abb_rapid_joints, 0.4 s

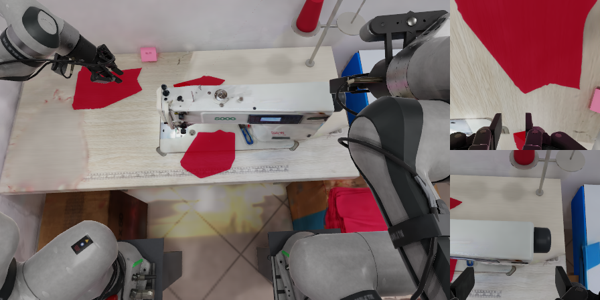R joints -1 -63 -9 -162 -7 127 -6, 353 -333 399, 48 -2 -88, 3 -100 4, 89. L joints 40 36 -32 -106 -11 128 -67, 612 299 103, -5 -47 -88, 100 -8 -1, 30. Camera 47 -31 896, 33 -3 -94, -6 -100 1
T_ROB_R: MoveAbsJ [-0.6,-63.4,-8.6,-162.1,-6.9,127.4,-6.5], vmax, fine, tool0;
T_ROB_R: g_MoveTo 88.9;
T_ROB_L: MoveAbsJ [40.2,36.1,-31.9,-105.8,-11.5,128.0,-66.8], vmax, fine, tool0;
T_ROB_L: g_MoveTo 30.4;

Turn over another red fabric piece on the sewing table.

T_ROB_R: g_MoveTo 89.0;
T_ROB_L: MoveAbsJ [26.0,28.2,-15.1,-108.5,10.6,125.3,-89.5], vmax, fine, tool0;
T_ROB_L: g_MoveTo 30.3;
